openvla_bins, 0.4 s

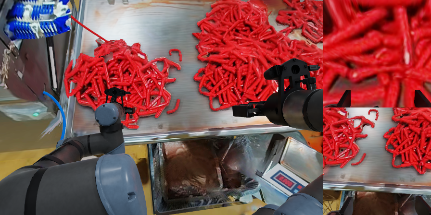R 247 -1 546, -14 -3 99, 98 -11 14, 88. L -204 8 950, -6 -5 100, 100 4 6, 88. Camera 879, 8 -46 -88

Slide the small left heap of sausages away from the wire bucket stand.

128 128 128 128 128 128 255 128 124 130 128 128 128 255
